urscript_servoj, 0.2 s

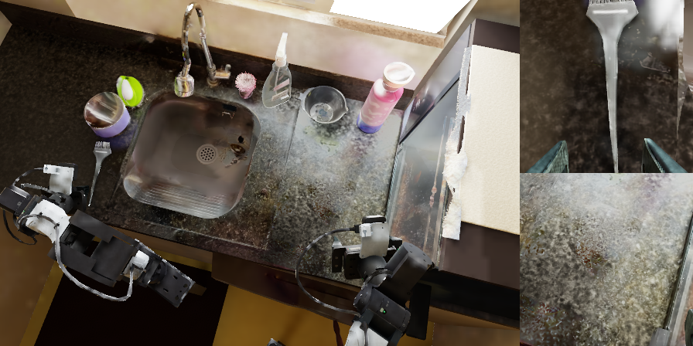R joints -1 73 71 -52 -27 -32, 323 -158 246, 54 45 -71, 64 -77 0, 97. L joints 98 83 45 -33 36 62, 59 528 80, 54 34 -77, 50 -87 -4, 41. Camera 79 -62 1118, 27 19 -94, 56 -83 0
servoj([-0.0124, 1.2675, 1.2440, -0.9020, -0.4735, -0.5512]) # right
rq_move(2) # right
servoj([1.7068, 1.4435, 0.7899, -0.5810, 0.6224, 1.0886]) # left
rq_move(147) # left

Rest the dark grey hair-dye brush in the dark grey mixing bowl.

rq_move(0) # right
servoj([1.7127, 1.4592, 0.8028, -0.6161, 0.6404, 1.0994]) # left
rq_move(148) # left
